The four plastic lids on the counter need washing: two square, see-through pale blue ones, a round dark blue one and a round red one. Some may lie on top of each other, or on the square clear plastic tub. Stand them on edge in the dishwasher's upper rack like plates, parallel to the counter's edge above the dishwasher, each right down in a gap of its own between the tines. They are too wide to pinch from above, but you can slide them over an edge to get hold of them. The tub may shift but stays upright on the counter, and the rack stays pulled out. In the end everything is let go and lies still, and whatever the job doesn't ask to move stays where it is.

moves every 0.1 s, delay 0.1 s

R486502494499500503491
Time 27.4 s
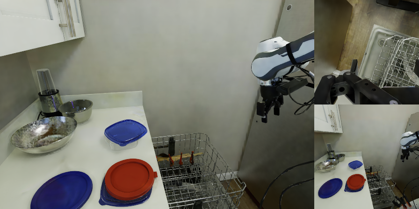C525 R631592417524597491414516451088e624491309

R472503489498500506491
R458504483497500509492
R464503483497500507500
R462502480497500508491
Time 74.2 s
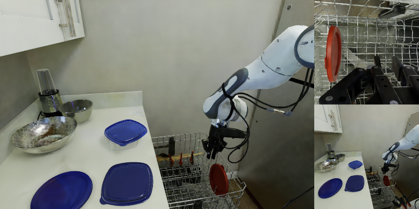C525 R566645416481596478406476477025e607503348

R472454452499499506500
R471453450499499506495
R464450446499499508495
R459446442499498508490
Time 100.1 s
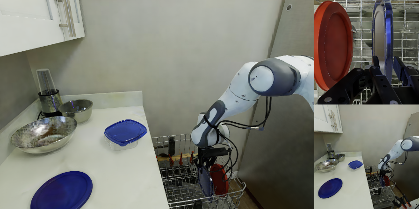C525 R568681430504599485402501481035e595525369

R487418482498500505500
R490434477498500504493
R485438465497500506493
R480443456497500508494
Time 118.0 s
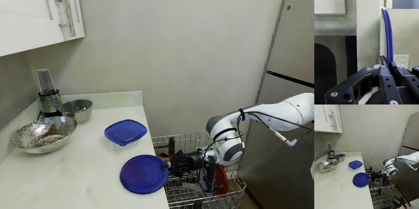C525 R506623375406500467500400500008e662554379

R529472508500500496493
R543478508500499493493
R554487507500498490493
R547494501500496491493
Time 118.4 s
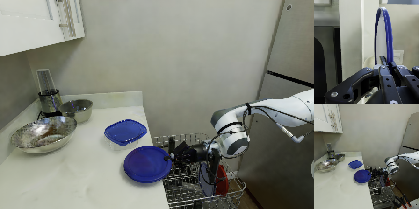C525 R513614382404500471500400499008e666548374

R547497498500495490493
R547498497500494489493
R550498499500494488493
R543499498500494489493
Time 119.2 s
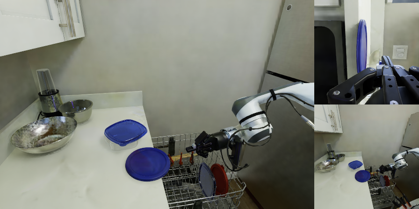C525 R535609389405511470489401497000e672529357

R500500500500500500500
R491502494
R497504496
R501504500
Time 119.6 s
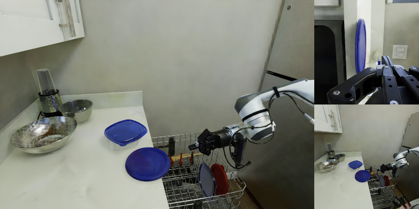C525 R535608389405511470490401497000e672526355

R502505501
R502505501
R491514502499501501540
R479524504499503503540
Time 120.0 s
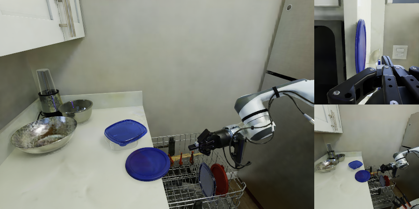C525 R535609389405511471489401497002e672528357

R478522503499502504540
R471525503498502506540
R467526505498503507540
R474521506498503506530
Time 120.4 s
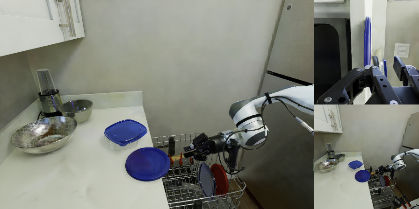C525 R528616389404508473492400498039e670535364

R470521506498503506521
R468520505498503506512
R474516505498503505500
R472512501498502504500
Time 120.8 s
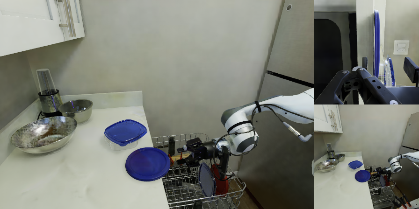C525 R520622390403503475497400499061e668546371

R473507500499501503500
R474504499
R481503499
R483502499
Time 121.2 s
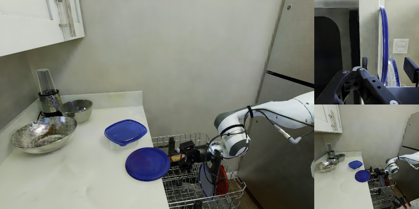C525 R514624389403501476499400500061e665553376

R485501499
R487500499
R487499498
R487499498
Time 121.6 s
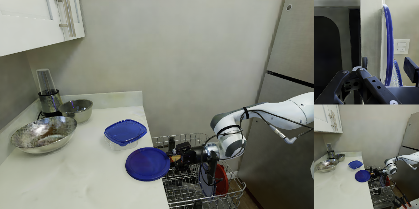C525 R510625389403501476499400500061e663555378

R487499498
R486499498
R489498499
R492498499
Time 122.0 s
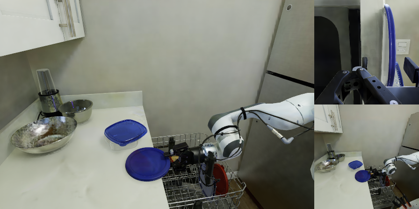C525 R508625388403501476499400500061e662556379

R495498500
R497499501
R497499501
R497499500
R497499500
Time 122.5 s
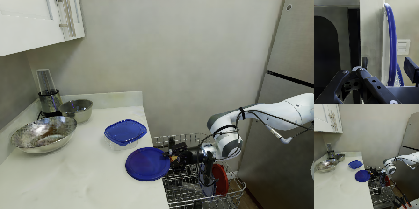C525 R507624388403500476499400500061e661557380

R497499499
hold
hold
hold
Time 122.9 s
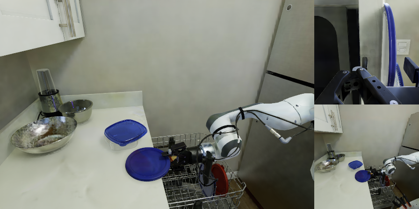C525 R506624388403501476499400500061e661557380

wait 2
R501498500500500500494
R501496500500500500494
R501496500500500500460
R501496500500500500460
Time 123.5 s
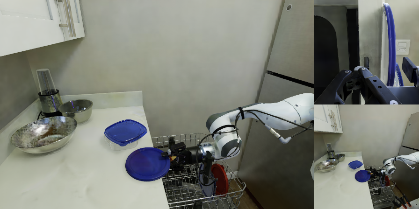C525 R506624388403500476500400500054e660557380

R502498500500500500460
R502499500500500500460
R503499500500500500464
R503499500500500500474
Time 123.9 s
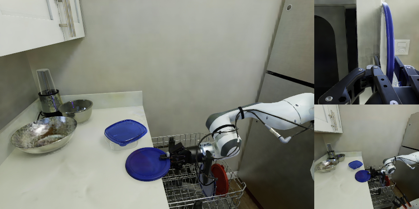C525 R506623388403500476500400500017e660557380

R503499500500500500484
R503499500500500500492
R503499500500500500493
R503499500500500500493
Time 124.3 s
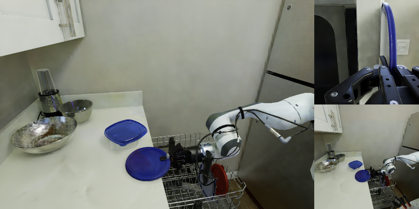C525 R506623388403500476500400500008e661557380

R502499499
R501499498
R501499497
R500499497
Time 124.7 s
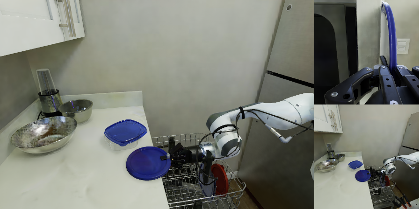C525 R506623389403500477500400500008e661557379

R509487500500500499493
R518475503500500498493
R532474507500500495493
R543479510500499492493
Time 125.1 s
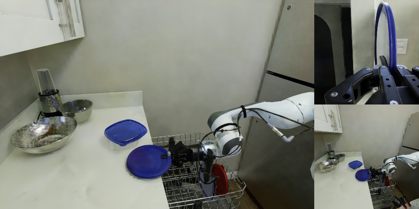C525 R509619390403500478500400500008e664553377

R550486510500498490493
R540493504500497491493
R540495503500496491493
R540495502500495491493
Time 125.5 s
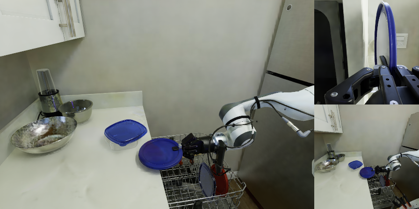C525 R521615394402506480494400500008e669541368

R544494505501495490493
R535495504501496492493
R538494506501496490493
R540494506501495489493
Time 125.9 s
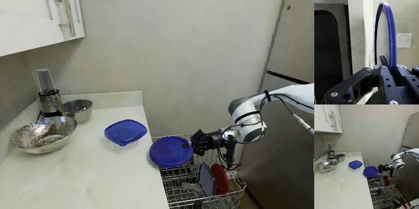C525 R532613397403512479488401499008e670530360

R545493508501495488493
R535495506500496490493
R527501508501496484493
R519507510501495479493
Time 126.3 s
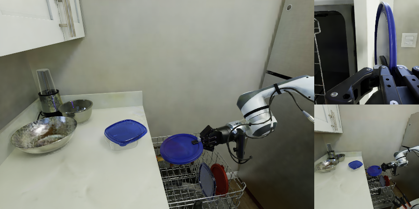C525 R543612401405520478479402499008e668521352

R511510513502494474493
R508511517503494470493
R505512521504495468493
R503514523504495467493
